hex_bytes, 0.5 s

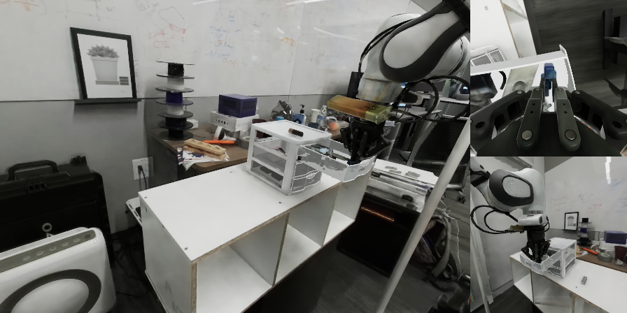R 349 227 573, 0 100 0, 47 0 -88, 12. Camera 359, 3 38 92, 100 -8 0

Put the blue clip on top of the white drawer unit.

7D26DA4588067FE77FFFF
